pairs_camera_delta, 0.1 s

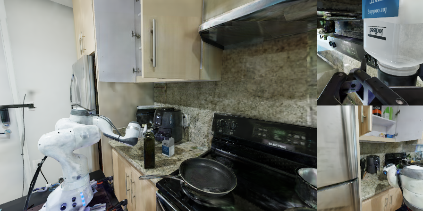R 82 249 1026, 98 11 -15, 16 -14 98, 75. Camera 544, 0 -99 -14

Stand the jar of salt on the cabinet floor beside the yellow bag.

position x=-1 y=-5 z=+3 rotation rx=+0.4 ry=-1.0 rz=+0.5 grip=-41
